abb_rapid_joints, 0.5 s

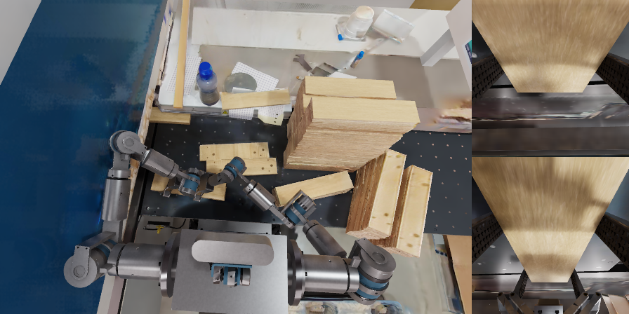R joints 141 -113 -138 -53 42 76 147, 326 231 15, 3 52 -85, -100 7 0, 89. L joints -19 93 -141 112 78 83 -9, 338 388 19, 4 59 -80, -100 7 0, 89. Camera 56 2 1241, 35 1 -94, 6 -100 1
T_ROB_R: MoveAbsJ [140.7,-112.9,-137.8,-53.0,41.8,75.7,146.8], vmax, fine, tool0;
T_ROB_R: g_MoveTo 88.8;
T_ROB_L: MoveAbsJ [-18.5,92.5,-140.9,112.0,77.9,83.0,-8.5], vmax, fine, tool0;
T_ROB_L: g_MoveTo 88.9;

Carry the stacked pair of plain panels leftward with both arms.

T_ROB_R: MoveAbsJ [140.0,-112.7,-138.6,-52.1,41.6,74.0,146.4], vmax, fine, tool0;
T_ROB_R: g_MoveTo 92.1;
T_ROB_L: MoveAbsJ [-16.3,93.0,-140.1,110.6,79.6,83.1,-8.5], vmax, fine, tool0;
T_ROB_L: g_MoveTo 92.0;
